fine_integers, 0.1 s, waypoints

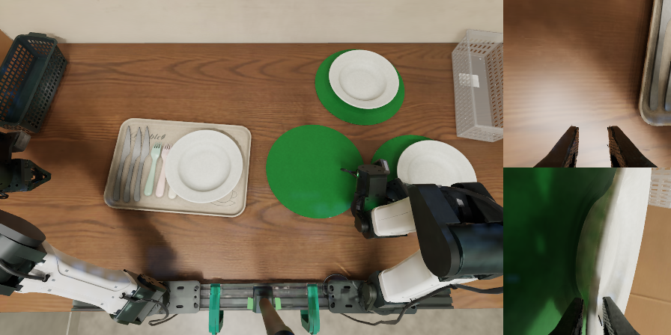R 260 -384 34, 37 -83 -41, 17 -38 91, 14. L 269 523 122, 27 -25 -93, 0 -97 26, 22. Camera 63 34 785, 33 -1 -95, 0 -100 1
26030,-38363,3447,19622,4180,2628,1424,26912,52318,12211,28571,556,3955,2165

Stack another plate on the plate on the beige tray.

25945,-38409,3379,19632,4114,2556,0,26903,52326,12196,28657,520,3878,2108
